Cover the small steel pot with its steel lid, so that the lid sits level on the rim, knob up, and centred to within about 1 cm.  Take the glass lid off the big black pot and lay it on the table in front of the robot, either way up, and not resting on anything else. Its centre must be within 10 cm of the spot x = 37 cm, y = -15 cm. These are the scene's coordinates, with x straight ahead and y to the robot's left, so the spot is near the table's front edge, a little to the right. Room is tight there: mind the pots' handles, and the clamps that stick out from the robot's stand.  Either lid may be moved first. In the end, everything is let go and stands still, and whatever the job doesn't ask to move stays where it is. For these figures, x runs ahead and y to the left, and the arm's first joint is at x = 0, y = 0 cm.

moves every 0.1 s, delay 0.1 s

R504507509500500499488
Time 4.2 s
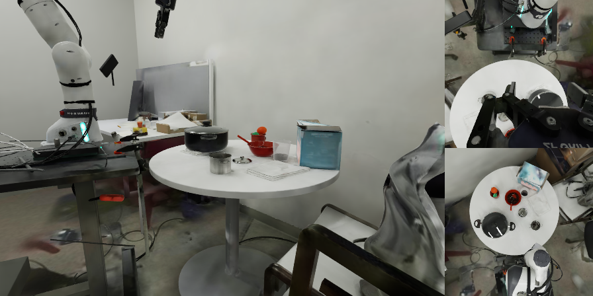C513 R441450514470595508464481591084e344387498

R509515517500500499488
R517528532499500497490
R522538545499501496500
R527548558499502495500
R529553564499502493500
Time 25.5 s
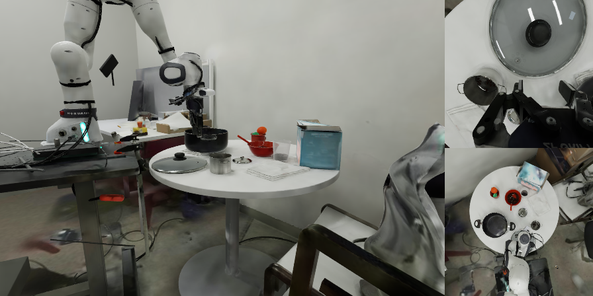C513 R483546525504600502463499593062e403399518

R582497512497502504500
R584505512497502505500
R585508512497502504500
R578513510497502504500
R571515507497503504500
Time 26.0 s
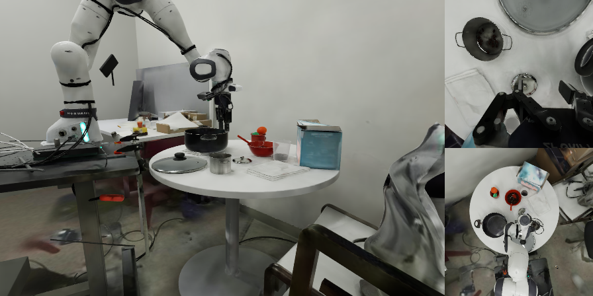C513 R513545533503600502462499593062e416411522

R553519502498503504500
R539522498498503504500
R523516493498503504500
R511508490499504504500
R504500489499504503500
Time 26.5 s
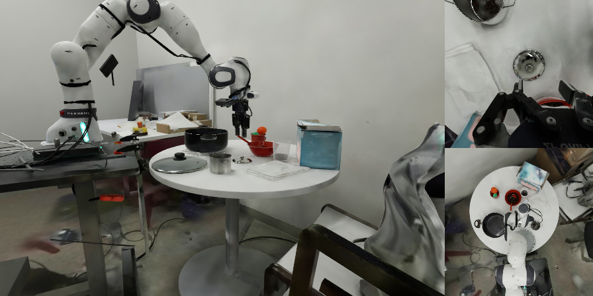C513 R528554536503600501462500592062e426424525

R500494488499504503500
R498492488499504503500
R497492488499504504500
R496494489499503503500
R496495492
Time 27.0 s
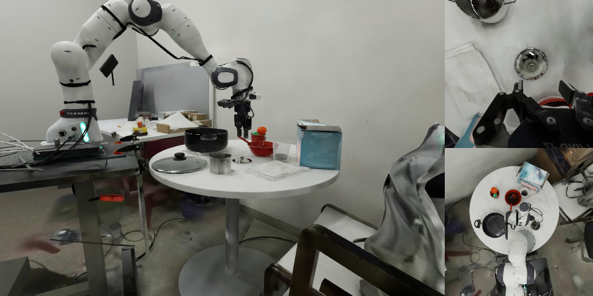C513 R529553535501600501465499593062e427426525

R496497495
R496497499
R497497501
R497497501
R497498500
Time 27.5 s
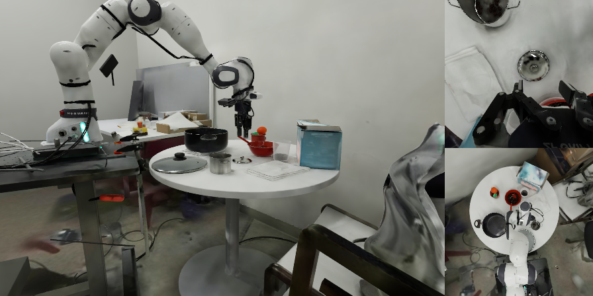C513 R529552534500600500465500594062e427426523

R497500499
R497501499
R498501499
hold
hold
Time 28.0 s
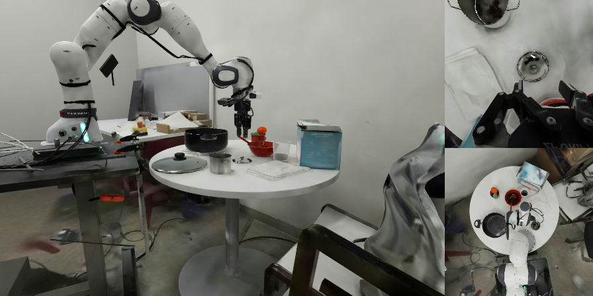C513 R528552534499600500465500594062e427425523

hold
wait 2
R501510500500500500480
R502520500500500500480
R503533501500499499483
R506545501500499499492
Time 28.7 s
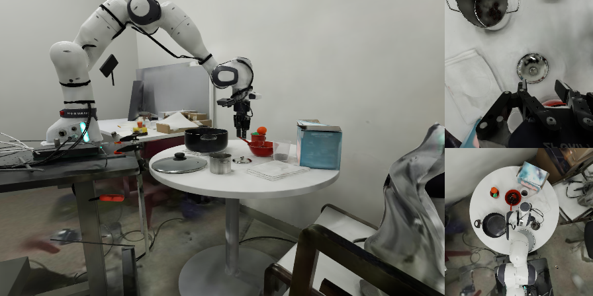C513 R527554533498600500465500594042e428427524

R508553502
R510556503
R512550503
R514544504
R515534504
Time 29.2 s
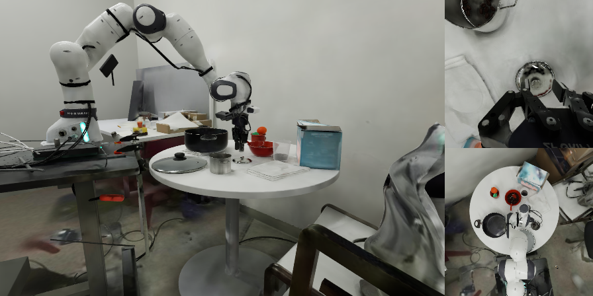C513 R525570533498600498464501593042e431434525

R515526504
R514518503502500498500
R514513503502501498500
R513510503502501498500
R512509503502501498500
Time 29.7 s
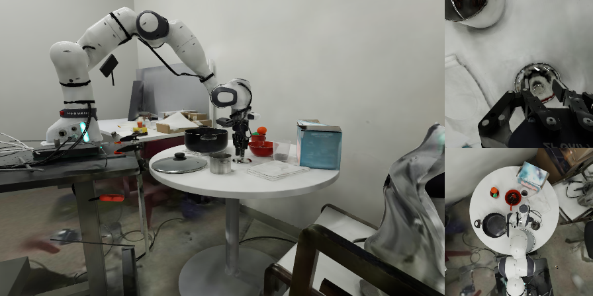C513 R526575533498600498464501593042e433439525

R511509502502501498500
R510509502
R509509502
R506507502
R504504503
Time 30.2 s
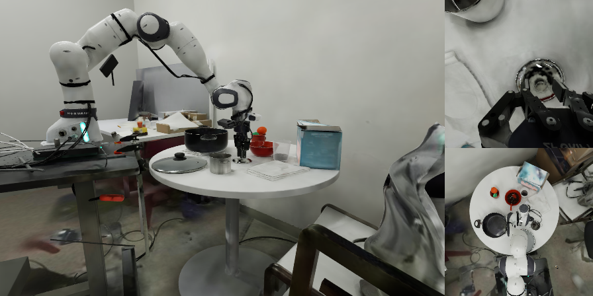C513 R528577533500600499465501594042e434440525

R502501503
R500498502
R499497501
R498498500
R498498499
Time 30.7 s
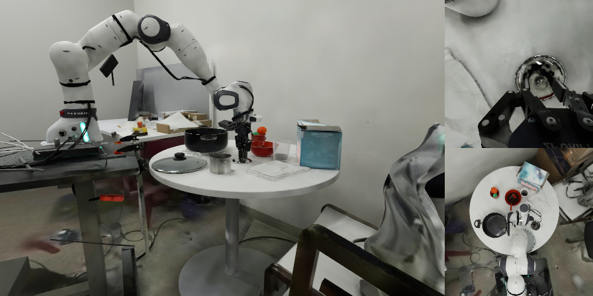C513 R529577534500600500465500594042e435442525

R497498499
R497498499
R497498499
R497498499
R497498499
R497498499
R497498499
R497498499
R498498499
R498498499
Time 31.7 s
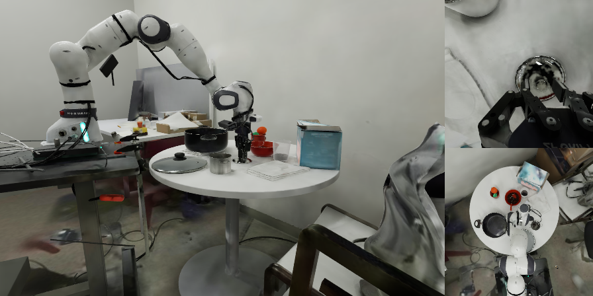C513 R529577534500600500465500594042e434442525

hold
hold
hold
hold
hold
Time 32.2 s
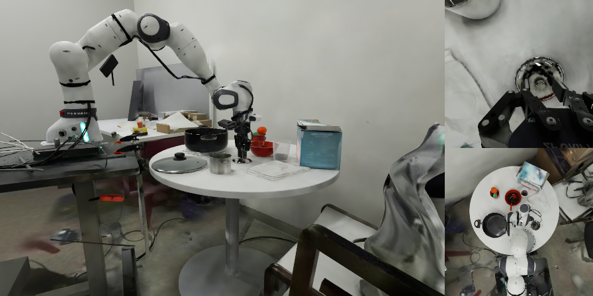C513 R528577534500600500465500594042e434441525

hold
R501501500500500500460
R501501500500500500460
R501501500500500500461
R501501500500500500470
R501501500500500500478
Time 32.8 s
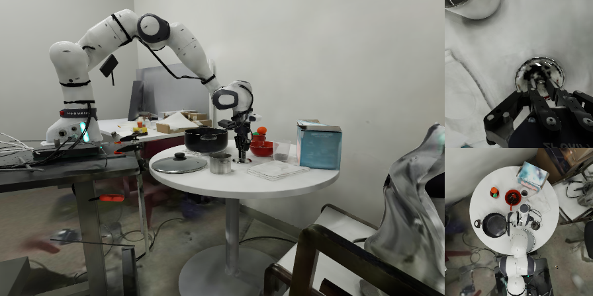C513 R528577534500600500465500594019e434441525

R501501500500500500481
R501501500500500500481
R501501500500500500481
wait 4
R501491500
R501481500
R501462500
R499445500
R493437497
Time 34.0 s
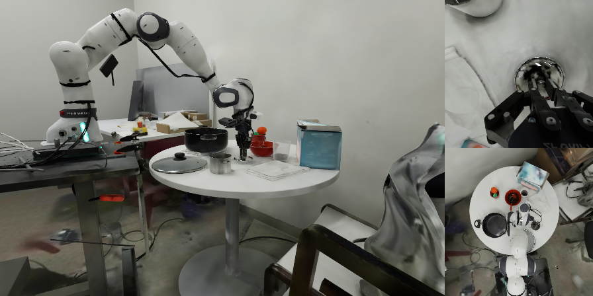C513 R531571534501600500465500594019e433437524

R487436494
R474444480
R463453466
R450464449
R441472437
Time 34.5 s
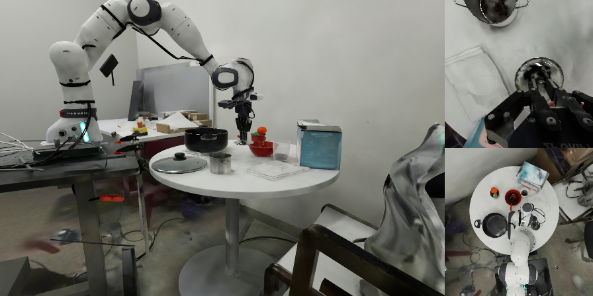C513 R527552526501600500465500594019e426423521

R441479436
R445484440
R454490455
R462495467
R476496484
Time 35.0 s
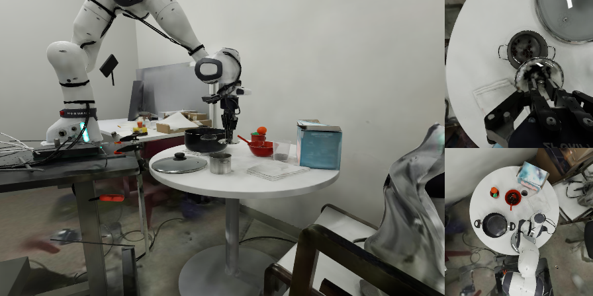C513 R510548503498600500466500594019e418412513

R486496495
R494495502
R498494504
R500494504
R500494504
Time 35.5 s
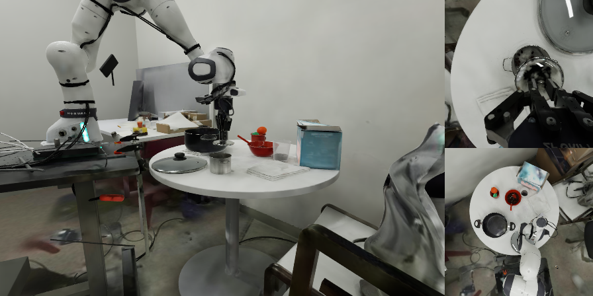C513 R506548501498600500465500594019e416409511

R499495504
R499497503
R499498502
hold
hold
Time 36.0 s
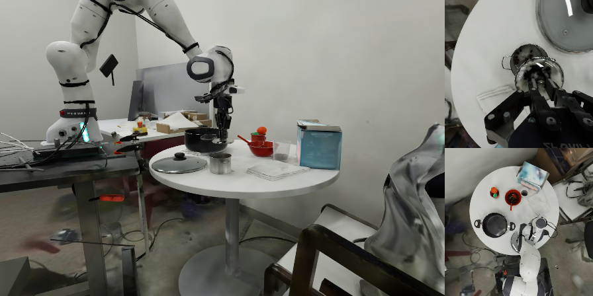C513 R506547502500600500465500594019e415408511

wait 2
R498506495
R496511491
R493518487
R492524483
R494528484
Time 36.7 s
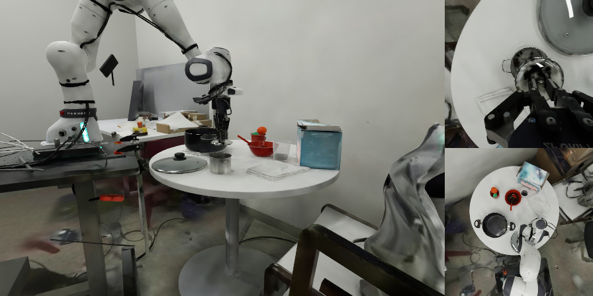C513 R504549500500600500465500594019e415408511

R497530487
R501528493
R503526497
R505521499
R506518499
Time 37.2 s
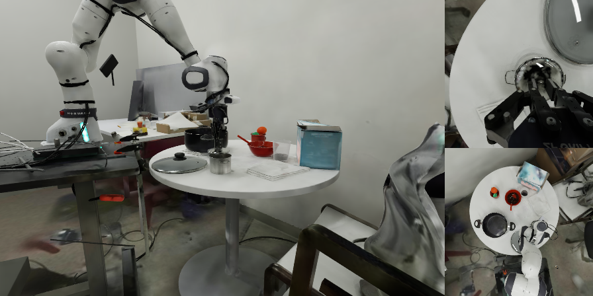C513 R501557497500600499465501594019e418411510

R507513499
R507509498
R507507498
R508507498
R508507498
R508507499
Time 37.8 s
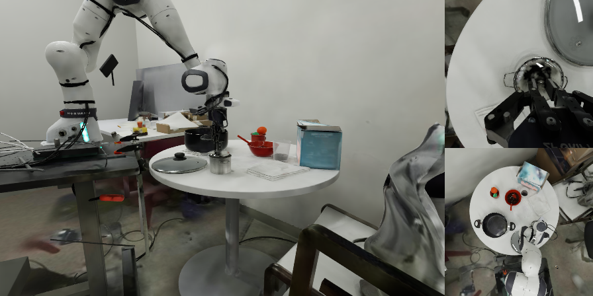C513 R501559497500600499465501594019e419412510

R507506499
R505505499
R503503499
hold
hold
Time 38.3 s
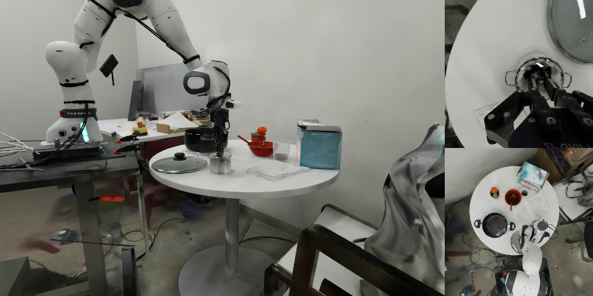C513 R503560496500600500465500594019e420414509

R498500501
R498500501
R498500501
R498500501
R498500501
R498500501
R498500501
R498500501
R498500501
R498500501
R498500501
R498500501
R498500501
R498500501
R498499501500500501540
R498498500500500501540
R498496500500500501540
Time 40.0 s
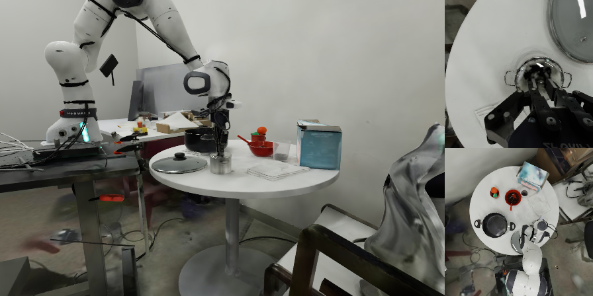C513 R502561497499600500465499594027e421414509

R501492499500500499540
R503485498500500499535
R503477498500500498526
R503464498499500498518
R503452497499500498510
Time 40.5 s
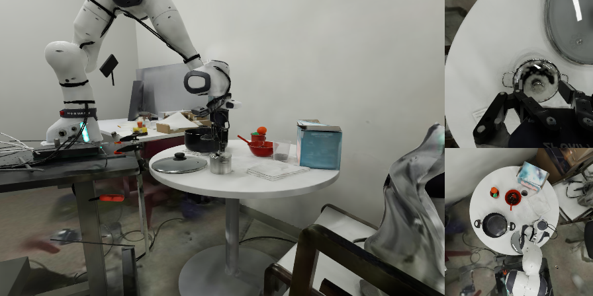C513 R503558497499600501465498594068e419412509

R501443496
R499437495
R496443494
R495450493497500499500
R494467493497500499500
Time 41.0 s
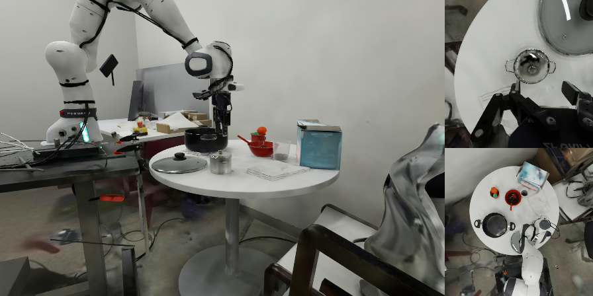C513 R504540498499600503464497593070e412405509

R494480492496501499500
R495490492496501499500
R496494491496501499500
R498494491496501499500
R499493491496501499500
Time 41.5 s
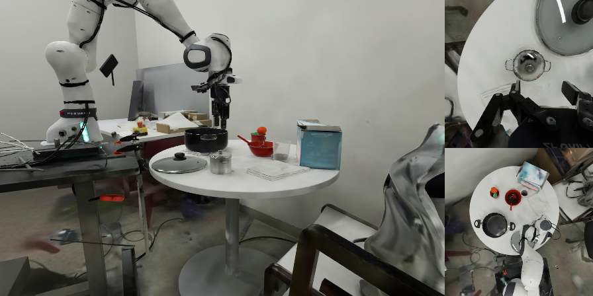C513 R503537498499600503464497593070e408402509

R500493494497501499500
R500494497
R500497499
hold
hold
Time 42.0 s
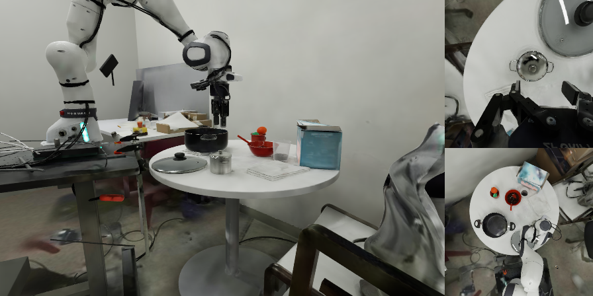C513 R503535497499600501464499593070e407402509

hold
hold
hold
hold
hold
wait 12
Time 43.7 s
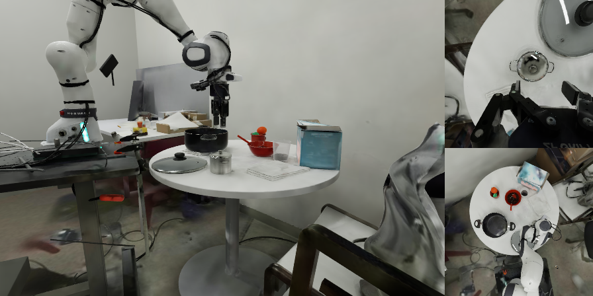C513 R503535496500600500465499593070e407402509

hold
hold
hold
hold
hold
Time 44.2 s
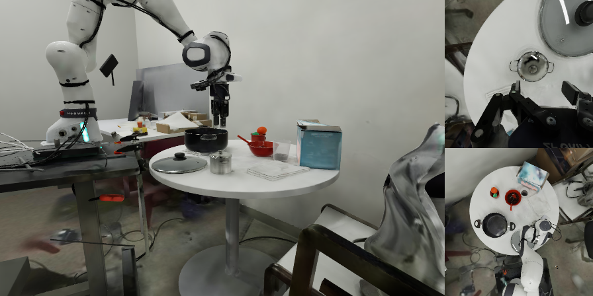C513 R503535496500600500465499593070e407402509

done
